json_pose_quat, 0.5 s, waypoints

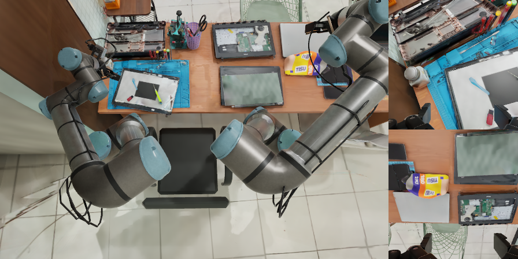R 374 -464 442, 50 -2 -87, 0 100 -3, 88. L 359 395 190, 37 -8 -93, -47 -88 -11, 87. Camera -208 4 1136, 29 0 -96, -1 -100 0
{"right": {"position": [0.374, -0.464, 0.442], "rotation": [0.258, -0.003, 0.966, -0.013], "gripper": 0.088}, "left": {"position": [0.359, 0.395, 0.190], "rotation": [0.006, -0.950, 0.246, -0.193], "gripper": 0.087}}

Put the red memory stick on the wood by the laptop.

{"left": {"position": [0.296, 0.350, 0.066], "rotation": [0.003, -0.923, 0.354, -0.147], "gripper": 0.088}}
